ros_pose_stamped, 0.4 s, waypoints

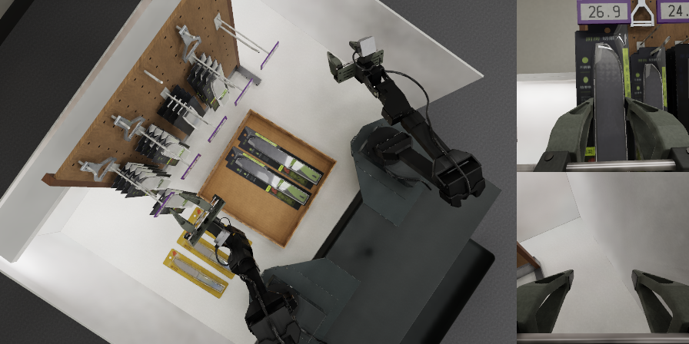R 288 -433 272, 75 -35 -56, -48 -87 -9, 68. L 406 201 373, 91 -3 42, -2 -100 -1, 38. Camera 251 54 1436, 3 -4 -100, -82 -57 0
right_pose: {position: {x: 0.2877, y: -0.4334, z: 0.2723}, orientation: {x: 0.850, y: -0.239, z: 0.462, w: 0.077}}
right_gripper: {position: 0.0684}
left_pose: {position: {x: 0.4056, y: 0.2005, z: 0.3730}, orientation: {x: 0.537, y: -0.009, z: 0.844, w: 0.009}}
left_gripper: {position: 0.0382}

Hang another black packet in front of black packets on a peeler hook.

right_pose: {position: {x: 0.2877, y: -0.4333, z: 0.2722}, orientation: {x: 0.850, y: -0.239, z: 0.463, w: 0.076}}
right_gripper: {position: 0.0686}
left_pose: {position: {x: 0.4081, y: 0.2050, z: 0.3694}, orientation: {x: 0.540, y: -0.008, z: 0.842, w: 0.001}}
left_gripper: {position: 0.0000}
